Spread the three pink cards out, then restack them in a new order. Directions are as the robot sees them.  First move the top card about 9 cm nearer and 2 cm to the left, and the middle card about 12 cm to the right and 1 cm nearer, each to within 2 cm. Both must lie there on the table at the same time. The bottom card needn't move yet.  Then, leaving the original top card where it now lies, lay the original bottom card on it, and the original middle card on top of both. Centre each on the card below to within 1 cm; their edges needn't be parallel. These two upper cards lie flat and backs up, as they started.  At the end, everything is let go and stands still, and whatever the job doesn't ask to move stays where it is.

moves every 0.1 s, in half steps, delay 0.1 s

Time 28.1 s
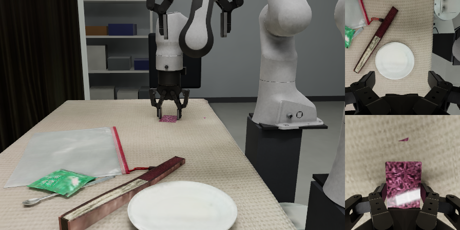C515 R498574515500600500598500481054e556416510 L509504381503600500600496502085e625418384

R500502504500500500493
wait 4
R500488502
R500478502
R526454498500500494490
R551432491499500488490
R579432483499500480490
R594438476497500480490
R592452476499500482490
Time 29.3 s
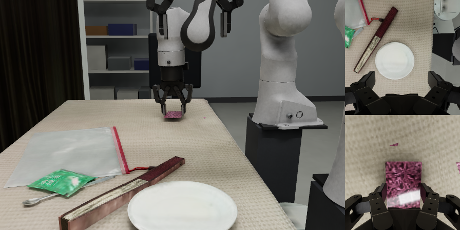C515 R503569515506600500598494481054e562413510 L509504381503600500600496502085e625418384

R582474478499500484490
R569490481499500486490
R555500482499500486490
R545504485501500488490
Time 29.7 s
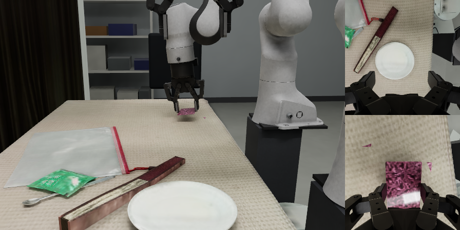C515 R515567513514599499597486481054e571411510 L509504381503600500600496502085e625418384

R537502484501502490490
R531502486501502490490
R523500488501500492490
R517504489500500494490
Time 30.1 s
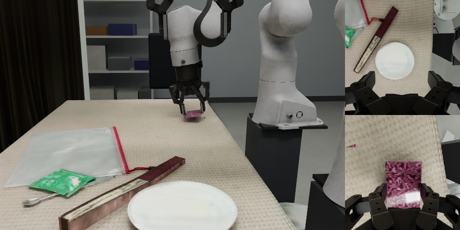C515 R519569512517599499597483481054e571411510 L509504381503600500600496502085e625418384

R511508489
R507512488
R505512490
R501508490
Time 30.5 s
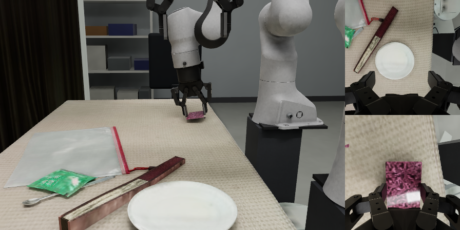C515 R520570512519598499596482481054e570411510 L509504381503600500600496502085e625418384

R499504490
R497500490
R495498490
R495498492
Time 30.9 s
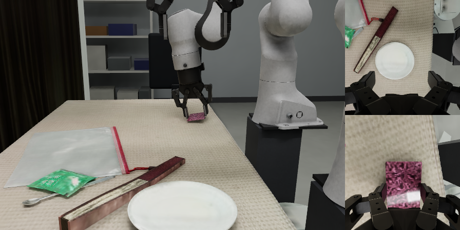C515 R521571512519598499596481481054e568412510 L509504381504600500600496502085e625418384

R494498494
R496498496
R496498498
R498498498
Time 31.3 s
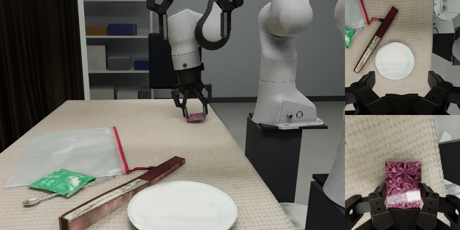C515 R520571511519598499596482481054e568412509 L509504381504600500600496502085e625418384

R498498498
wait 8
R502498500500500500522
R500496500500500500522
R500496500500500500522
